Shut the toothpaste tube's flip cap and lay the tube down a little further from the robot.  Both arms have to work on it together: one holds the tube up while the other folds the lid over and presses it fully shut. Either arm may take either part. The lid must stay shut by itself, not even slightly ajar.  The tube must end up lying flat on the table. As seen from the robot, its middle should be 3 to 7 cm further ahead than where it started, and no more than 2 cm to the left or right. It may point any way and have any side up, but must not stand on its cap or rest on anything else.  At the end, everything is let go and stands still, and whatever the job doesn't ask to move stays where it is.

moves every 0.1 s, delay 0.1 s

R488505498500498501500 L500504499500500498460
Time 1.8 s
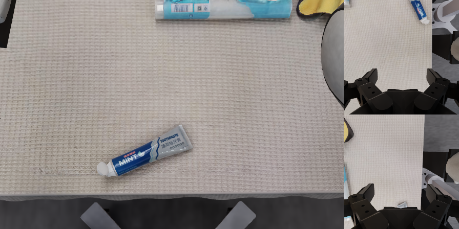C575 R560640301501600495499495400085e556552187 L437637308500600498493498400085e431552191

R476510496500497502500 L500508497500500496460
R453520492500493504500 L500516495499499491460
R435530489500491505500 L501524492499499487460
R424537485500489505500 L503530489499500485460
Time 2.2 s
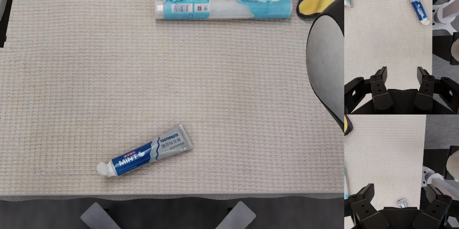C575 R554642301499600495503495400085e557552187 L436638308503600498494499400047e430552191

R421541483500489505500 L505532488499500484460
R422542482500490506500 L508532488499500483473
R424543483500490506500 L509531488499500483488
R425546485499490506500 L511530489500500484500
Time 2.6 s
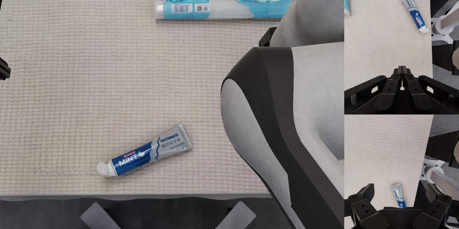C575 R528653295493600496517497402085e560551189 L437647305519598498494499400001e427552191

R426548486498490505500 L512530490500499484500
R426551486497490505500 L514530491499499484500
R427554487497490505500 L516530492499499484499
R429558487497490505500 L517530494499500484499
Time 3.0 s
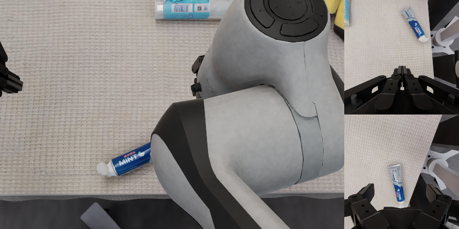C575 R509662291488599497528500404085e561548196 L439653303532595499496500400001e424552191

R431562487497490505500 L518530495498500484499
R442562489496490505500 L517528497498500486499
R452560492496491504500 L516526498497500488499
R468550497496493503500 L512521499498500491499
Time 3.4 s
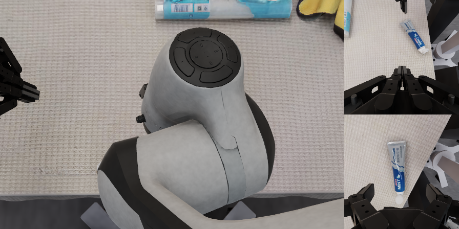C575 R490678286483599496537502407085e554544214 L444659301546589499496501400001e421551194

R479540500496495503500 L509517499498500493499
R487526501497497502500 L506512500499500496499
R491515501498498501500 L504509500
R493508501 L503508500
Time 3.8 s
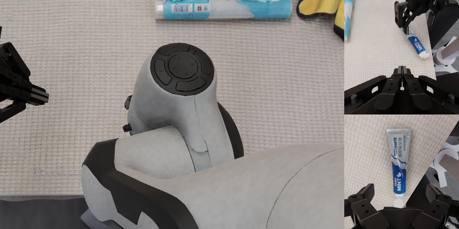C575 R485688286482598492541500409085e547545227 L446662301551586499496501400001e419550198

R494505500 L503507499
R495505500 L503507499
R496505499 L503507499
R497505499 L503507499
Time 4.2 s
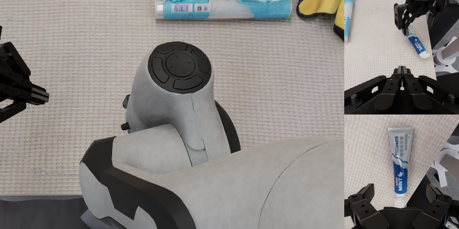C575 R484688286482598492541500409085e546545228 L446662302551586499496501400001e419550198

R497506498 L503507499
R497506499 L502507499
R497506499 L500506499
R497506498 L500504500
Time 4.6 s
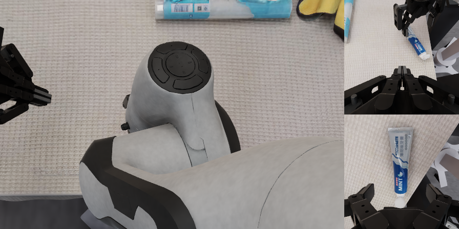C575 R484688286482598492541500409085e546545228 L447663301552585499496501400001e419550198

R497506498
R497506498
R497506498
R497506499
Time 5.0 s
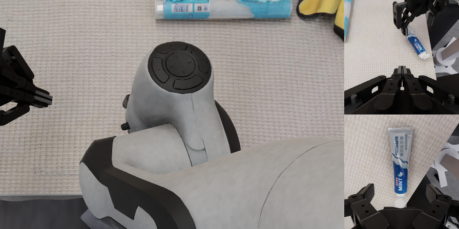C575 R484688286482598492541501409085e546545229 L447664301552585498496500400001e419549200

R497506499
R497505499
R497504500
R497503500
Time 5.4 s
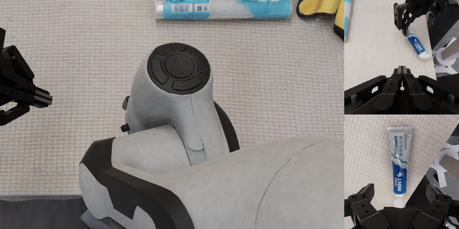C575 R484689286482598492542500409085e546545229 L447664301553585498496500400001e419549200

R497503501
R497503501
R497503501
R497503501
R497503501
R497503501
R498502500
hold
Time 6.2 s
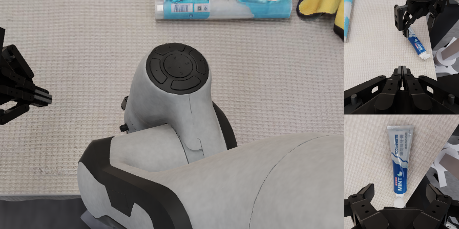C575 R484690286482598491542500409085e545545230 L447664301552585499496501400001e419549200

hold
hold
hold
R499508500500500501481
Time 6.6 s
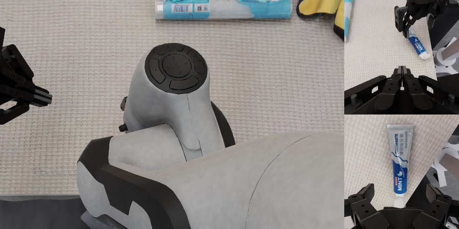C575 R483690286482598491542500409085e544545231 L447664301552585499496501400001e419549200

R498516500500500501481
R498533499500499500482
R499547498
R499550498
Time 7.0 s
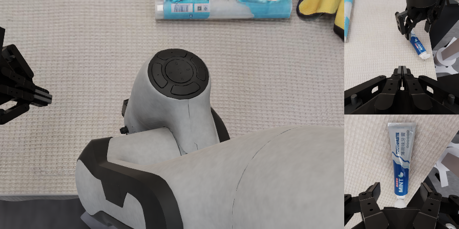C575 R483695286480598492542501409066e541547236 L447664301552585499496501400001e419549200

R498548499
R495535500
R493522501
R493510502
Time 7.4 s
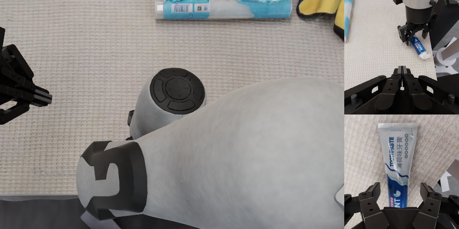C575 R484708285482598491543499410066e534551247 L447664301552585499496501400001e419549200

R494501502
R496497502
R497496501
R498496501
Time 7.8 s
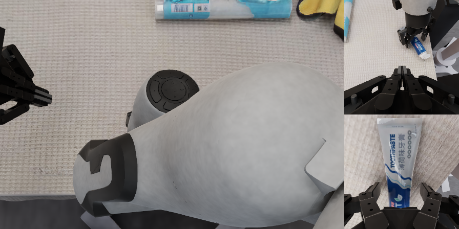C575 R483710285482598491543499410066e532553250 L447664301553585498496500400001e419549200

R498496501
R498496501
R498496501
R498496501
R498496501
R499496501
R500497501
R500497501
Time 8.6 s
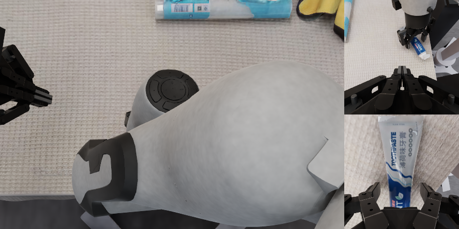C575 R482709285482598491543500410066e532553250 L447664301553585498496500400001e419549200

R500497500
R500497500
R500498499
R501498499
R501498499
R501498500
R501498500
R501498500
R501498500500500500460
R501498500500500500460
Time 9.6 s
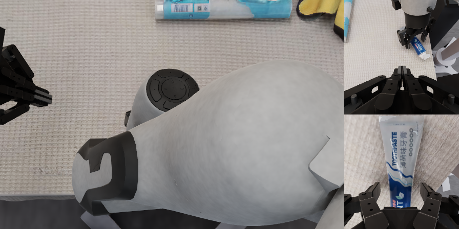C575 R482709285481598491543500410065e532553250 L447664301553585498496500400001e419549200

R501498500500500500460
R501498500500500500460
R501498500500500500464
R501498500500500500465
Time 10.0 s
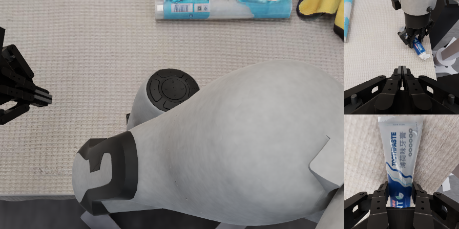C575 R482709285481598491543500410035e532553250 L447664301553585498496500400001e419549200

R501498500500500500465
R501498500
R501498500
R501498499
R501498499
R500497499
R500496499
R500489499500503500490 L503501499
R500483500500507500490 L507502499
R500469504500515500490 L515505498
R501458507500522500490 L521508497
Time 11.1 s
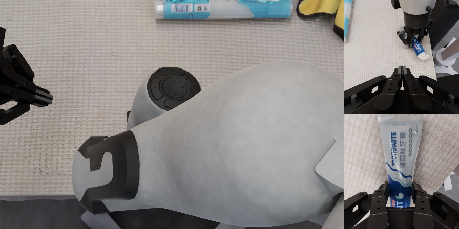C575 R482707287480598492537500407035e534552248 L448664301553585498496500400001e419549200

R503452514500525499490 L525511496
R505451519500526499490 L526515496
R506459521500524499490 L523516496
R506468521499522499490 L520516496499498503499
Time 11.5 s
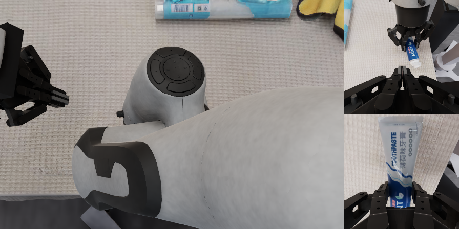C575 R481694295478598498512501401035e539548240 L456665301555584498495501400001e417549201

R506480515499516498490 L513514497499498503499
R504489510498512498490 L508513498499498503499
R502494505498507499490 L504512499499499503499e510495509
R501497502498504499490 L501512500500499503499e510495509
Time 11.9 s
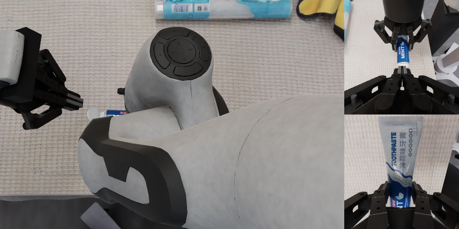C575 R482689299478598502498501400035e543546236 L460665300555583498495501400001e417549202

R501498501 L499512500500499504499
R500498500 L496513500500499504499
R500498500 L494513500499499504499
R500498499 L494513500499498503499
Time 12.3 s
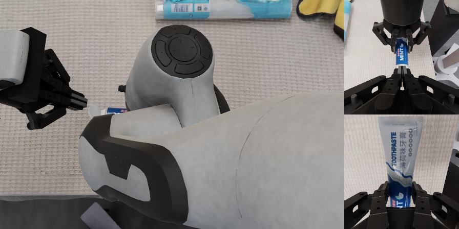C575 R482689299478598502497501400035e543546236 L461665300555583498495501400001e417549202

R500498499 L494513500499498503499
R500498499 L494513500499499503499
R500498499 L494513500499499504499
R500498499 L494513500499499504499
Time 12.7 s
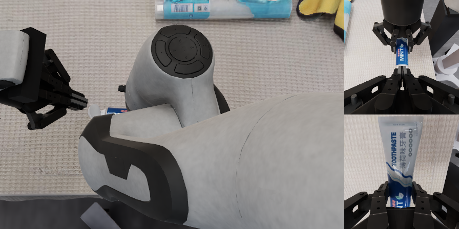C575 R482689299479598501497501400035e543546236 L461665300555583498495501400001e417549202

R499498500 L494513500499499504499
R499497500 L494513500499499504499
R499498500 L494513500499499504499
R499498499 L494512500499499503499
